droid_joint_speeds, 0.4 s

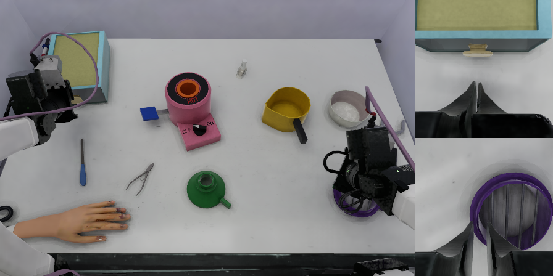R joints 8 65 32 -30 19 28, 231 -317 56, 49 -27 -83, -44 -90 3, 12. L joints 9 100 53 12 2 2, 448 380 73, 81 10 -57, 12 -99 0, 0. Camera -35 16 727, 51 -1 -86, -1 -100 1

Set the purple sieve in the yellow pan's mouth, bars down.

[-0.01, 0.00, 0.00, 0.00, -0.01, -0.01, 0.87, 0.00, 0.00, 0.00, 0.00, 0.00, 0.00, 1.00]
